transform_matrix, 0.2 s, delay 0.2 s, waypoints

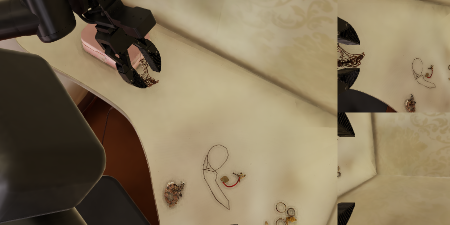R 267 -235 195, 95 13 -28, 14 -99 2, 105. L 338 194 97, 13 -51 -85, -97 -24 -1, 42. Camera 102 -175 954, 23 29 -93, 78 -63 0
right matrix: 0.270 0.140 0.953 0.267 0.053 -0.990 0.130 -0.235 0.961 0.015 -0.275 0.195; gripper: 0.105
left matrix: 0.203 -0.970 0.135 0.338 -0.823 -0.243 -0.513 0.194 0.530 -0.007 -0.848 0.097; gripper: 0.042

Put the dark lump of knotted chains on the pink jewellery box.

left matrix: 0.469 -0.824 0.317 0.355 -0.689 -0.566 -0.453 0.285 0.553 -0.006 -0.833 0.098; gripper: 0.022
